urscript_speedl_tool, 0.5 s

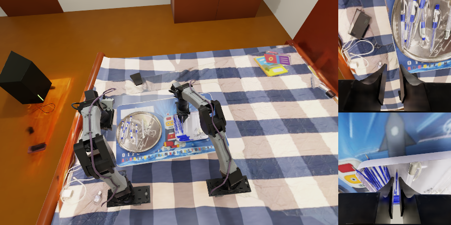R 61 967 551, 0 100 -2, 100 0 0, 8. L -338 846 439, 3 96 27, 100 -1 -7, 24. Camera 981, -2 85 53, 100 2 0

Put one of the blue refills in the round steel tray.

speedl(in_tool([-0.004, 0.002, 0.002, 0.01, -0.02, 0.00]), a=5) # right
rq_move(233) # right
speedl(in_tool([0.002, 0.000, 0.000, -0.01, 0.00, 0.00]), a=5) # left
rq_move(184) # left
